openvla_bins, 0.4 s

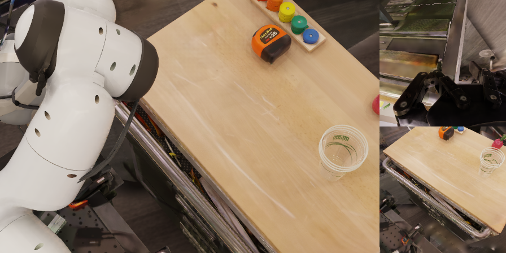R -233 -74 1508, 67 19 72, -44 -68 59, 60. Camera 1231, 0 -43 -90

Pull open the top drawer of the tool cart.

129 128 128 129 127 127 176
